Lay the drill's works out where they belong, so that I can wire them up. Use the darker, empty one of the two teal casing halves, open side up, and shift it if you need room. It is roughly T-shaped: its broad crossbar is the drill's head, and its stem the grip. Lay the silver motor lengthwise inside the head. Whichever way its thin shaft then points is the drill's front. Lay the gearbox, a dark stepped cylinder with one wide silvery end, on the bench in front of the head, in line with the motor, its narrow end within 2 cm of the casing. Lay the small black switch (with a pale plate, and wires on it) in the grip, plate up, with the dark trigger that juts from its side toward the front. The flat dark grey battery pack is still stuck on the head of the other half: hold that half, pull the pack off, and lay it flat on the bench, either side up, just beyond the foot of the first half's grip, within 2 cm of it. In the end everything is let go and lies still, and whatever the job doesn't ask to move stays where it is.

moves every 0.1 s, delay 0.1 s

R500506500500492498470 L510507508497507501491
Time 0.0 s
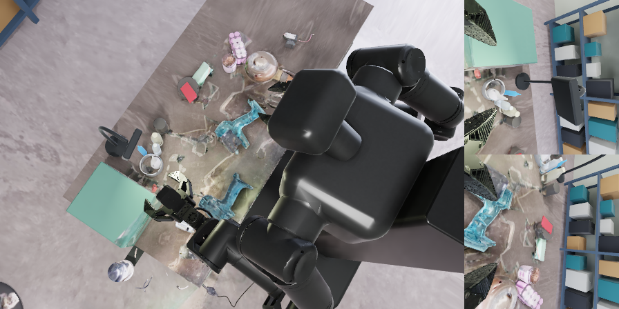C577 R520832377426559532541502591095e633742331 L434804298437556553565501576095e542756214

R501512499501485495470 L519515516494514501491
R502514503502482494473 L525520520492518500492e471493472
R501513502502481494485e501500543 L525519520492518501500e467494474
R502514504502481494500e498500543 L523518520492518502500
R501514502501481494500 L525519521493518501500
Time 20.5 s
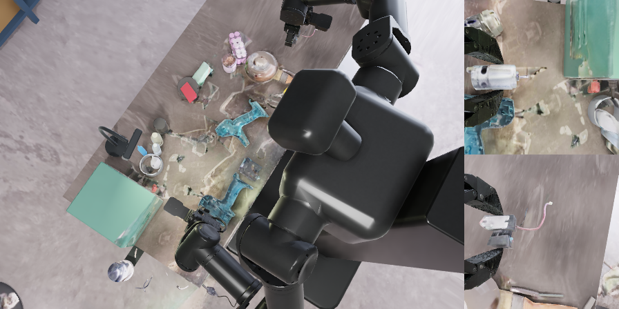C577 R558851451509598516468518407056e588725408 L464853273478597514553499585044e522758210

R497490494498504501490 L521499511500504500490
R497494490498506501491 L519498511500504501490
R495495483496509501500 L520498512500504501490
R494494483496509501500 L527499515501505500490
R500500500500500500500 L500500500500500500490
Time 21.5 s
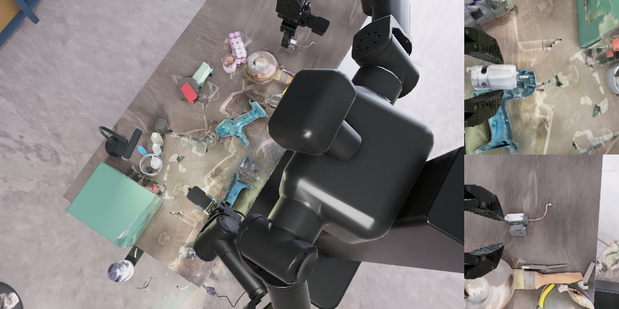C577 R554847444508599508456511411040e590722409 L479854279481597515560499580044e528757209

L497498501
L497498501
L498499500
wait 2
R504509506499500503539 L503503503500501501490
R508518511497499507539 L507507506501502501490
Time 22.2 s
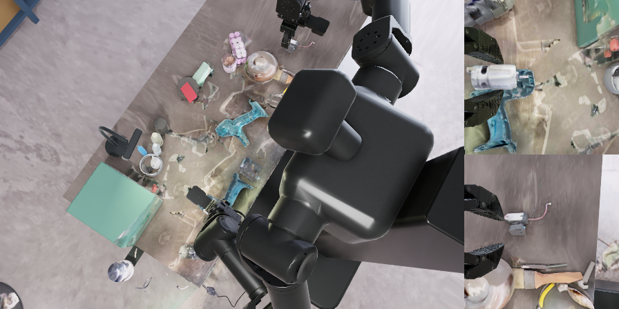C577 R554847444507599508455510411043e590723409 L479853280480597516560500580044e528757209

R516524513497499507531 L512510508501503500490
R517525512497500507514 L512510507
R512525508498500505500 L508513505
R509526504498500502500 L503515504
R503517499 L500510501
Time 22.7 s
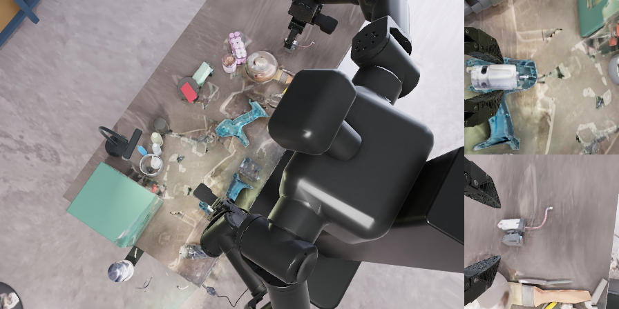C577 R558858450494600504456501410078e590727406 L482859283479596517562500578044e528757210

R501515499 L500508501
R499515500 L500509501
R499516498 L500510500
R497510498 L500506501
R498508500 L499502501
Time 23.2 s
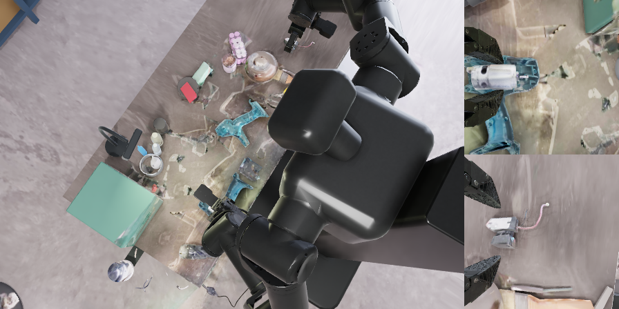C577 R559865450494600503455500410078e584733403 L483863283479596517562500578044e527758211

R498508501
R499509499
R498508499
R498507499
R498507500
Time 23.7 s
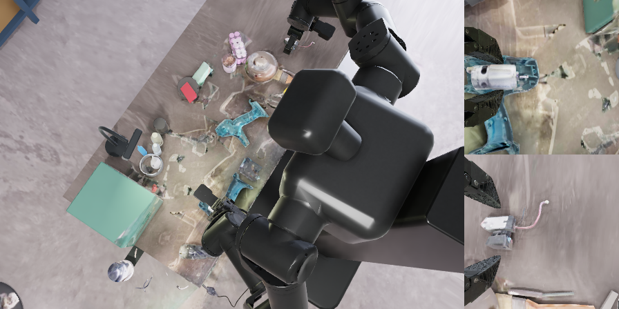C577 R559868450494600503455500410078e580737401 L482863283479596517562500578044e527758211

R498506499
R499503499500500500460 L500500500500501500514
R498501500500499500460 L500500500500501500508e496499497
R499500500500499500466 L500500500500500500506
R499500500500500500482
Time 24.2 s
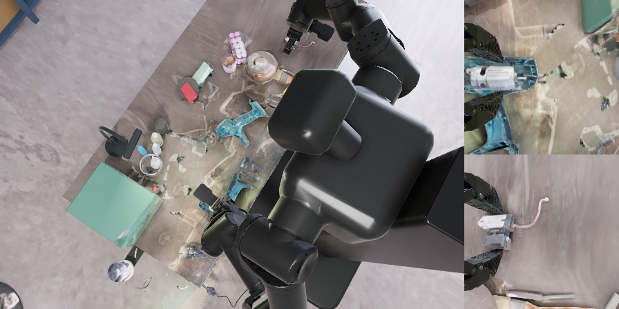C577 R559870450494600503456500410057e577738400 L482863283479596517563500578050e526758211

R499500500500500500482 L502501499
R500500500500500500482
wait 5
R500484498 L500481498
R500468496 L499461497
R503458500 L491466487501494502528
R505459501 L486480476501488502528
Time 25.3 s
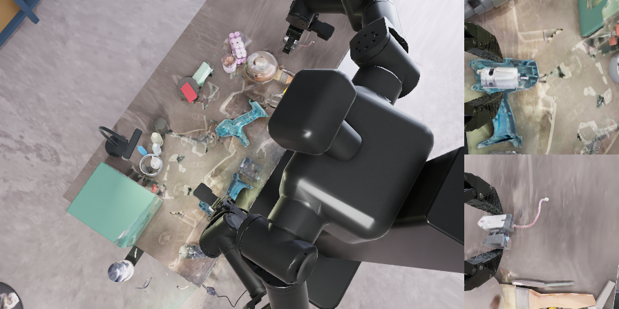C577 R557863448494600502456499410057e585732404 L482855282479596517562499579053e528756208

R502473500 L493493479500491501522
R499479496500502501490 L490497478500490501509
R497479489499503500490 L488500471500486501500
R497482491 L489501473500488501500
R494486487497507500490 L491501472500488501500
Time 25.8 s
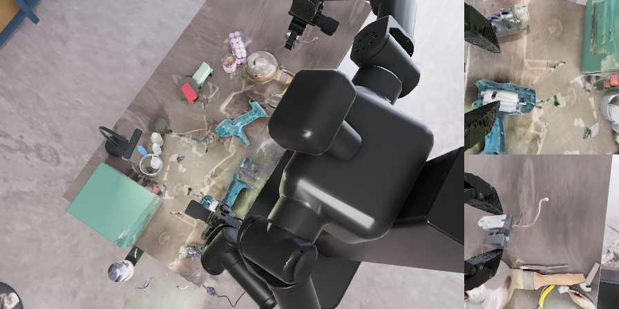C577 R557851445494600501454499411057e595722408 L477851271475596514547500588078e534753205

R492488478493513500490 L488501469501486501500
R491491483495511501490 L490501472500489500500
R490493482495511501490 L490501472500488500500
R490494473493513500490 L487501469500485501500
R490496478495510500490 L490502472499488501500e502493492
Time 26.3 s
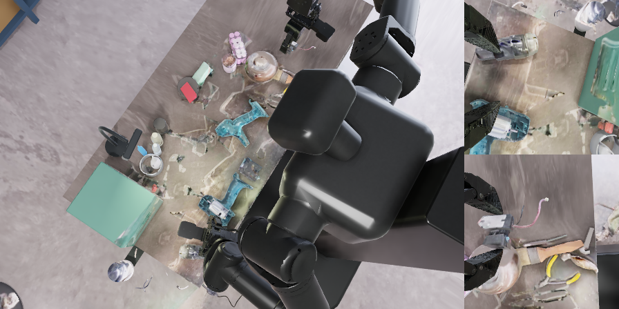C577 R553846434493600493438490423057e597720408 L471852257471595509525499597078e540750203

R489496476495510500490 L490501472500489501500e500493490
R487495470493514500490 L488501468500487501500
R490496476494511501490 L490501472499488501500
R492497477495510500490 L495501487500495500500
R490496472494513500490 L499500497e494496492
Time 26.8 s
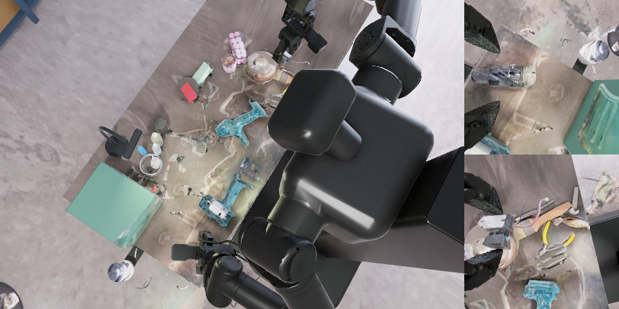C577 R546843421491598484423482438057e599721407 L466852244468595502506500600078e543747201

R491496477495510500490 Le492495490
R494497477494510500490
R489495473493514500490
R492496478495510500490
R493496476495510500490
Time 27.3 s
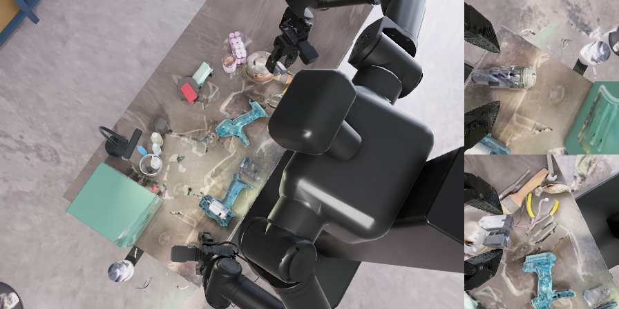C577 R540841407485596475412476458057e602721406 L466852244469595503506499600078e541746199

R489495472493514500490
R493497476494510500490 Le494497494
R494497476495510499490 Le494496493
R489495473494513499490
R492495475494510500490
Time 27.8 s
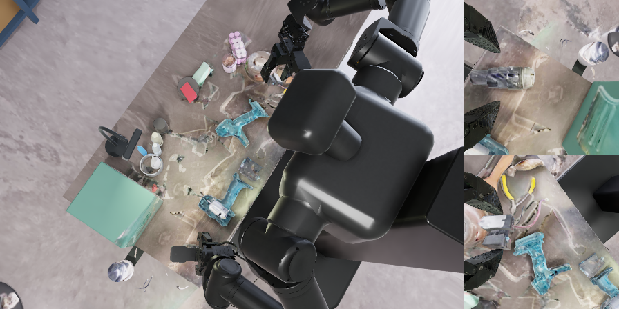C577 R534839395480593470406473480057e606721405 L465852244468595503506499600078e540746198

R493497475494510500490
R489496472493513500490
R491497473494510500490
R492498473494510500490
R488498469493512501490
